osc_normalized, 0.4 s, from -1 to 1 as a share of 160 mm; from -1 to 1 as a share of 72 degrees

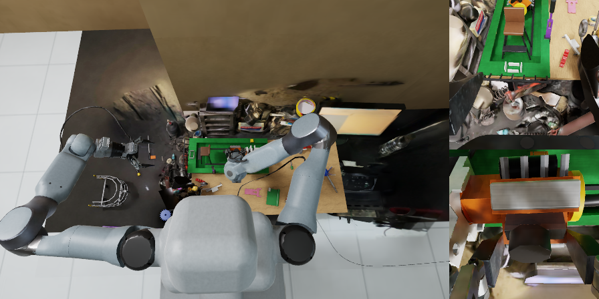R 435 -81 253, 57 -4 -82, 2 100 -3, 57. L 369 296 402, 3 -81 -59, -100 -4 0, 101. Camera 60 -28 1460, 29 0 -96, -3 -100 -1

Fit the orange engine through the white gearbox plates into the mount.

[-0.002, -0.001, -0.001, 0.004, -0.003, 0.003, -0.41, 0.000, 0.000, 0.000, 0.000, 0.000, 0.000, -1.00]
